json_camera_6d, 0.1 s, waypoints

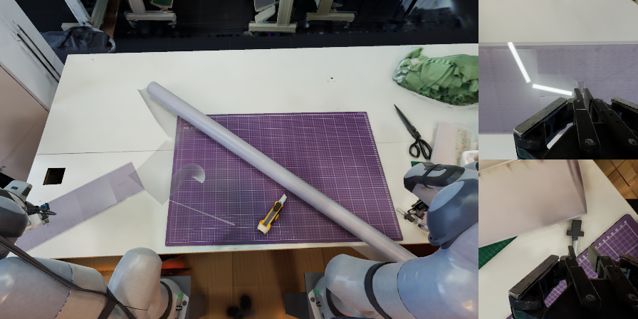R 651 186 1010, 0 45 89, -69 65 -33, 26. L -747 235 1037, 1 45 89, -85 47 -23, 9. Camera 1056, 0 -45 -89
{"right": {"position": [0.651, 0.186, 1.010], "rotation": [0.728, 0.610, -0.313, -0.686, 0.650, -0.326], "gripper": 0.026}, "left": {"position": [-0.747, 0.235, 1.037], "rotation": [0.519, 0.760, -0.392, -0.855, 0.466, -0.230], "gripper": 0.009}}

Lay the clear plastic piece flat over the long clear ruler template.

{"right": {"position": [0.651, 0.186, 1.010], "rotation": [0.719, 0.617, -0.321, -0.695, 0.643, -0.322], "gripper": 0.027}, "left": {"position": [-0.748, 0.235, 1.037], "rotation": [0.513, 0.766, -0.387, -0.858, 0.462, -0.224], "gripper": 0.000}}
